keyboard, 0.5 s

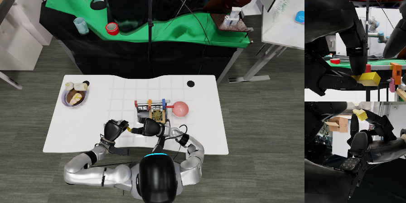R -100 823 219, -77 61 19, -64 -74 -22, 37, tips -9 65 128, -1 113 127, -44 50 62. L -156 843 245, 39 77 50, -56 63 -54, 7, tips -13 -81 123, -11 -97 122, -52 -47 58. Camera 1077, -2 91 42, 100 2 0

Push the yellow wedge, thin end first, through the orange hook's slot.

R> a1 w1 x3 L> x7
